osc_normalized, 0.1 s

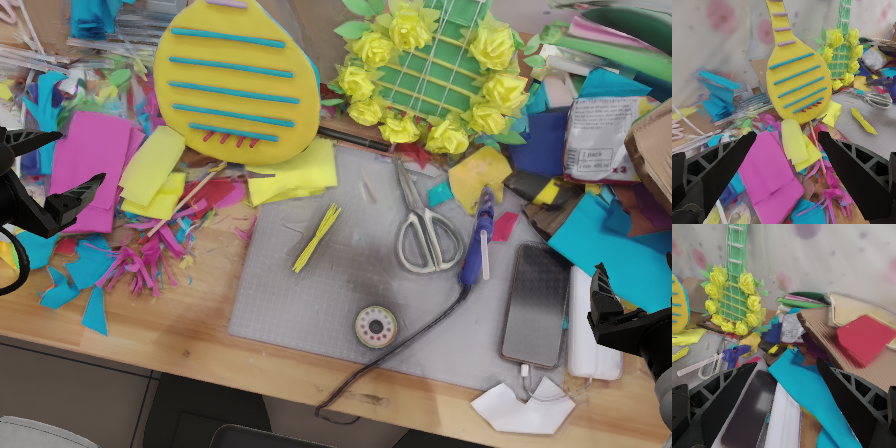R 363 -302 186, 80 23 -56, 28 -96 1, 82. L 356 369 169, 71 -40 -58, -49 -87 1, 82. Camera 103 -9 1058, 26 6 -96, 22 -98 0

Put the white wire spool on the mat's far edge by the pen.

[0.000, 0.000, 0.000, 0.000, 0.000, 0.000, -1.00, -0.042, -0.156, -0.033, 0.030, 0.020, -0.154, -1.00]
